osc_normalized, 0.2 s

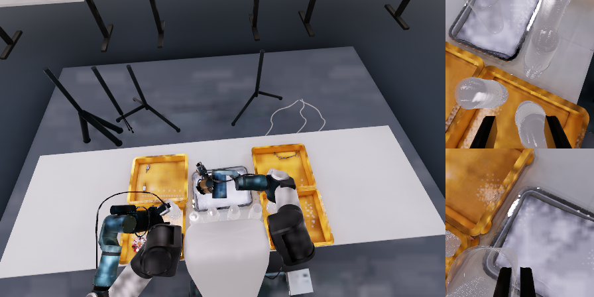R 336 84 193, 37 31 -88, 49 -86 -10, 8. L 167 281 239, 25 -52 -82, -91 -42 -1, 48. Camera -145 6 1334, 52 -2 -85, -9 -100 -2

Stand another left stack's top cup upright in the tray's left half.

[0.001, -0.001, -0.013, 0.000, 0.000, 0.000, 0.78, -0.014, 0.012, -0.008, 0.000, 0.000, 0.000, -1.00]
